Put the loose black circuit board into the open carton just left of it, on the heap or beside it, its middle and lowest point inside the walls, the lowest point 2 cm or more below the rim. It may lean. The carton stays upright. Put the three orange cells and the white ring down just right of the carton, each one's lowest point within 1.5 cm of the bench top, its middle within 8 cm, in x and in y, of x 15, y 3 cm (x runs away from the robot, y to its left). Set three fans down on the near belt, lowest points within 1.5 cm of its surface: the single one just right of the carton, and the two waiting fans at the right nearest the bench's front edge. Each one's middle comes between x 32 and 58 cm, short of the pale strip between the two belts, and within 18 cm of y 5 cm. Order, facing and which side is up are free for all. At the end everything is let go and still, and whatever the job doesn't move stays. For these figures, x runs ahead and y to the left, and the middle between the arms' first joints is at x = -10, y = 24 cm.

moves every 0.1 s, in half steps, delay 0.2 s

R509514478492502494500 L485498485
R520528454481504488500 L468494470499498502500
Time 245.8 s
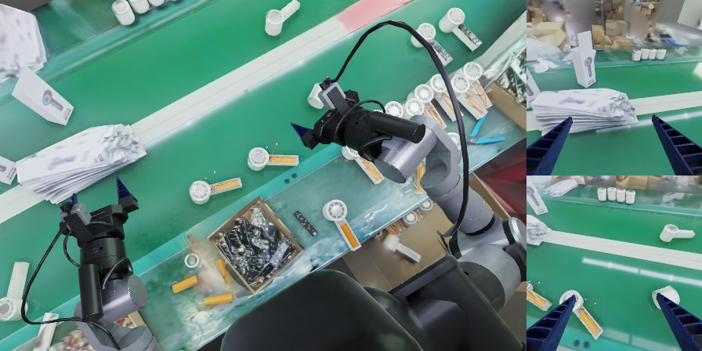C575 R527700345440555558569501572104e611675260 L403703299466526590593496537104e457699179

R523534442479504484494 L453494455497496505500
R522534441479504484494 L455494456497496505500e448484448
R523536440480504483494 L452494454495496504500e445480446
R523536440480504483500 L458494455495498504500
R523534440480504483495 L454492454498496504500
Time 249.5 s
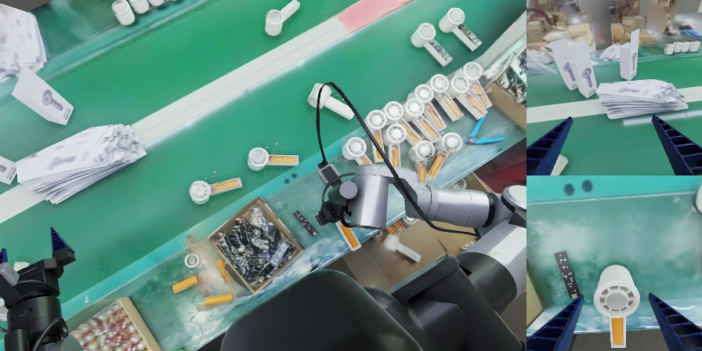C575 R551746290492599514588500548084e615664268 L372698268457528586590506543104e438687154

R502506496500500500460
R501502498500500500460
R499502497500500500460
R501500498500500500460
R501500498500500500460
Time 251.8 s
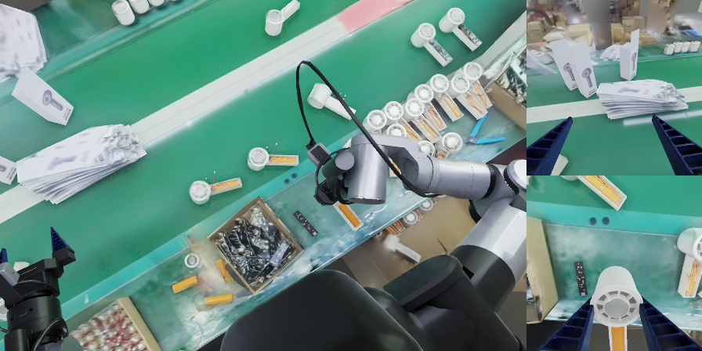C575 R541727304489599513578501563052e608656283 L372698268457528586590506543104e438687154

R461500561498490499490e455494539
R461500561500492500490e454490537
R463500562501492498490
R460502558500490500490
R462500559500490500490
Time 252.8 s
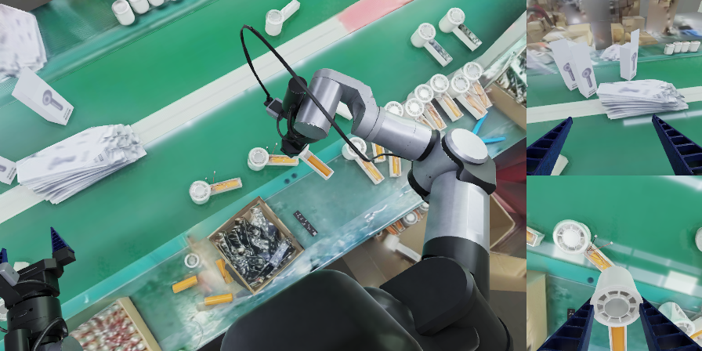C575 R521727333488599509564501577052e582657296 L372698268457528586590506543104e438687154

R463506557500490500490
R462508559500492500490
R469528551498494499490
R473542542500496500490
R491532522
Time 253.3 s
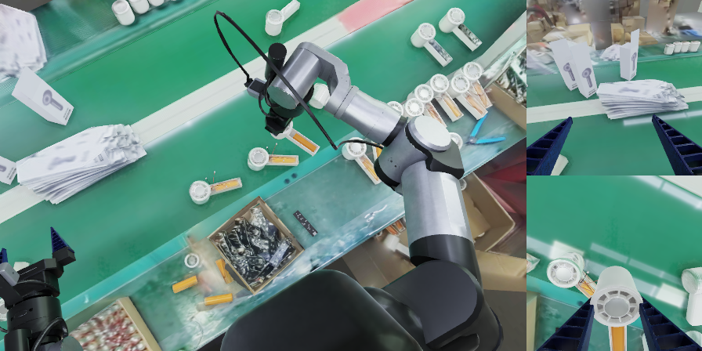C575 R511729348486599509557501582052e566655300 L372698268457528586590506543104e438687154

R499532511
R499538506
R499542502499498497490
R501530503
R500522500
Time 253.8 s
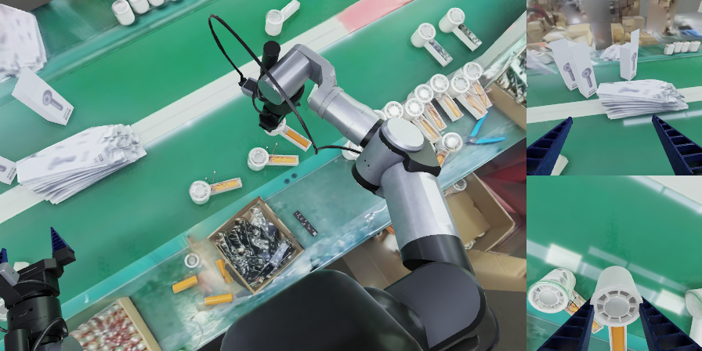C575 R509739352487599508556500583052e556656299 L372698268457528586590506543104e438687154

R502520501
R501520498
R503518499
R503516499
R503516499
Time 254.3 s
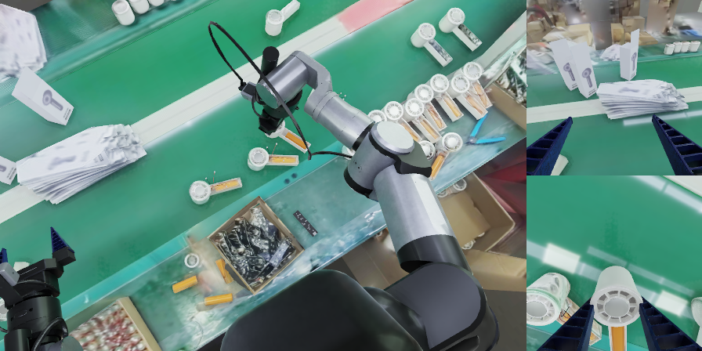C575 R509743352487599509556500583052e553657298 L372698268457528586590506543104e438687154

R501516498
R501514498
R501508498500500500527
R501502498500500500527
R501502498500500500522
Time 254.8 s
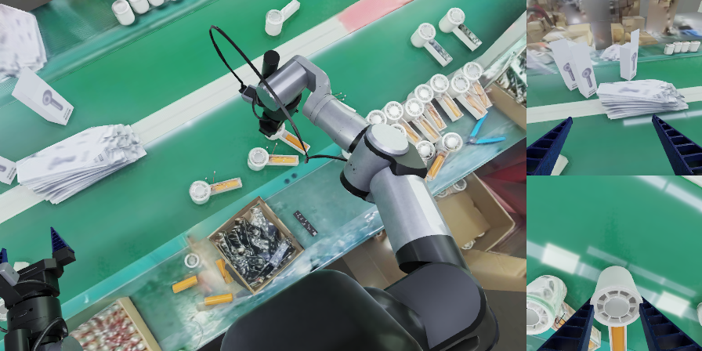C575 R509746352487599509556500583064e552658298 L372698268457528586590506543104e438687154

R504502500
R503502499
R503502499
R503502499
R503502499
R503502499
R503502499
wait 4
R507474499500502500500
R513448498500504500500
R529446497501510498500
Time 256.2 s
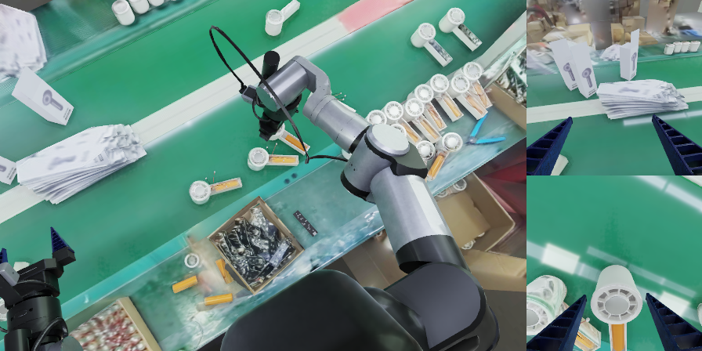C575 R510745352487599508557500582077e555658298 L372698268457528586590506543104e438687154

R543456491501516498500
R560472489502520496500
R563482488504520497500
R566492487504520497500
R569496489504522497500
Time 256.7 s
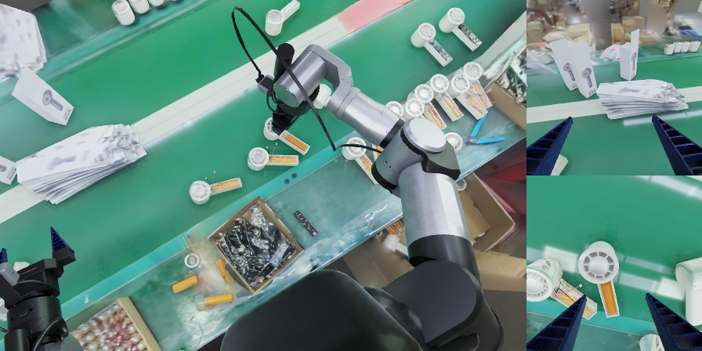C575 R524734350492599513571497571077e573656299 L372698268457528586590506543104e438687154

R570498487504524497500
R568498486504524497500
R567498488504522497500
R569496489504522497500
R569496489504522500500
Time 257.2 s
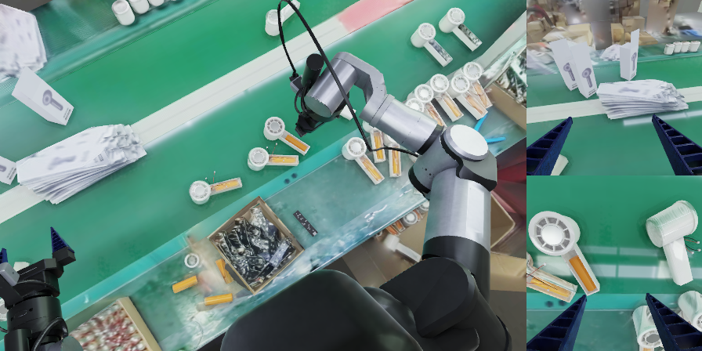C575 R541734347497599517583493555077e588655295 L372698268457528586590506543104e438687154

R567498488504522500500
R567498488505524498500
R566498487505524498500
R567498488506522501500e550492470
R569498489506522501500e549490467
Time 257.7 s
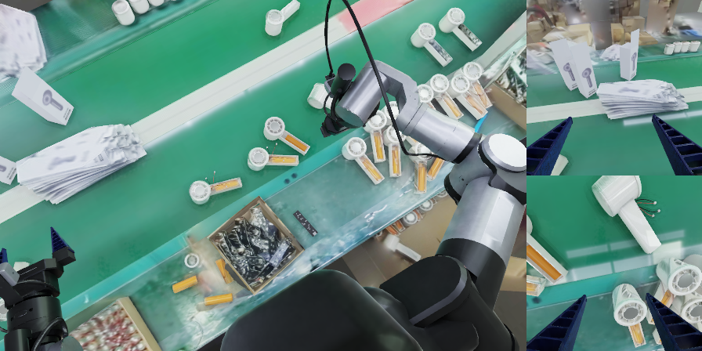C575 R560733345503598521593490534077e602652289 L372698268457528586590506543104e438687154

R569498489506524501500
R567496488507524499500
R568498486507522499500
R567498488506522501500
R569498489506524501500
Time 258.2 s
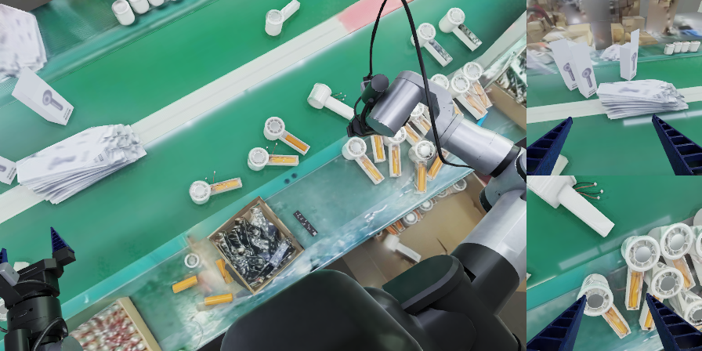C575 R578732342508596527599489512077e614646282 L372698268457528586590506543104e438687154

R569498489506524501500
R570498487506522501500
R570498487508522502500
R570498487508522502500
R571498485508522502500
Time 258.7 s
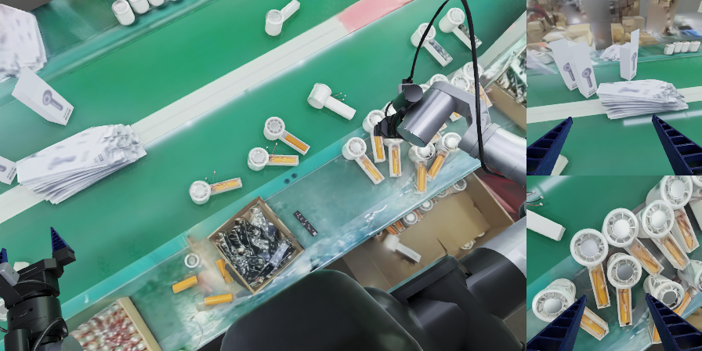C575 R597731340513594531599490490077e622638274 L372698268457528586590506543104e438687154

R570498487508524502500
R570498487508524502500e519490463
R569498489509522500500e520500458
R569500489510522503500
R540500492505514503500
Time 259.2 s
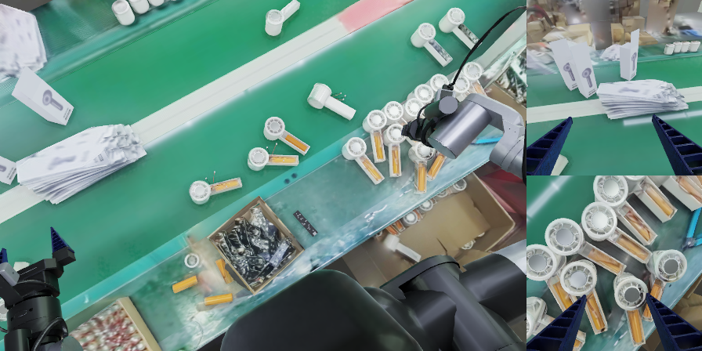C575 R615731337519592536595493469077e627632265 L372698268457528586590506543104e438687154

R538500493506512501500
R539498495508514502500
R540502489505514503500
R524500497504508502500
R522502498504508502500
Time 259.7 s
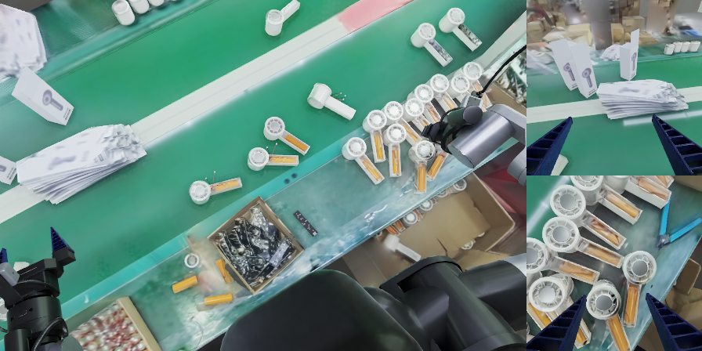C575 R626731335522590539590497457077e630633258 L372698268457528586590506543104e438687154

R519502499504508502500
R520504497502506501500
R514502498504504502500
R513502498504506502500
R513502498
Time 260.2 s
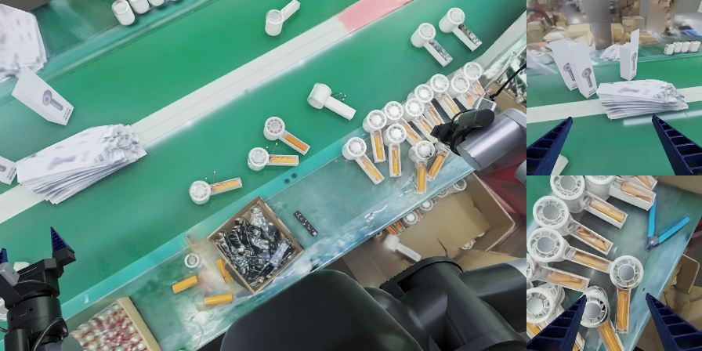C575 R631731335523589540588499452077e631634255 L372698268457528586590506543104e438687154

R512502499502504501500
R513502498
R505502498
hold
hold
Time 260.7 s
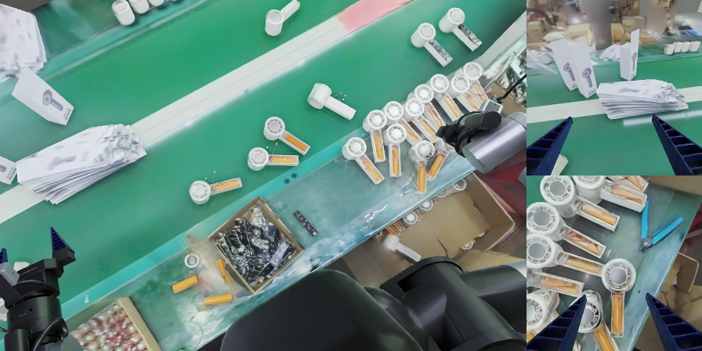C575 R634731334524588540586499450077e631635254 L372698268457528586590506543104e438687154

hold
R505526507502506501500
R513552514502510501500
R517564516499508502500
R515562519
R511546517
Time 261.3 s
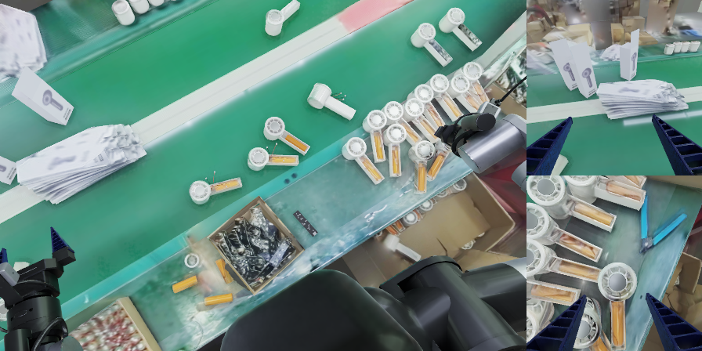C575 R636740337525588539584501446077e630640256 L372698268457528586590506543104e438687154

R508534511
R505516507502500501460
R502506501500500500460
R500500500500500500460
R498500499500500500460
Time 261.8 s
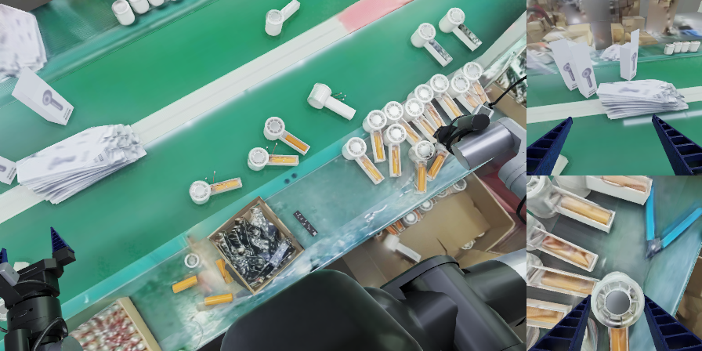C575 R638747340525588540584501445052e628647259 L372698268457528586590506543104e438687154

R498500499500500500460
R498500499500500500460
R500476500
R500450500
R495426506501498498490
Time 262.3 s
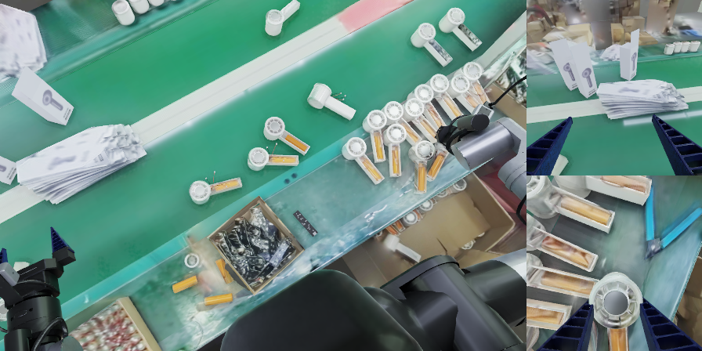C575 R638746339525589539583501445052e628644259 L372698268457528586590506543104e438687154

R487418504498496499490
R476420508497490501490
R470424509498488499490e504464493
R481458506498494499490e504486493
R493488505
